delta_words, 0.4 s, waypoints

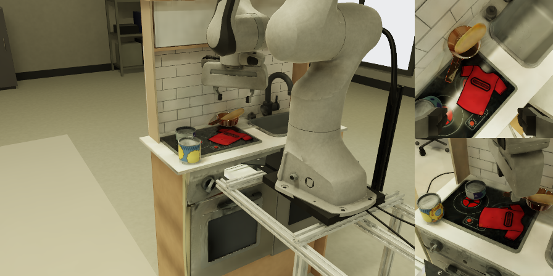R 82 329 1115, 1 100 4, 96 0 -29, 78. Camera 463, 0 38 92, 100 0 0

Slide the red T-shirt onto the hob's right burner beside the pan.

R up 3 tipaway 0
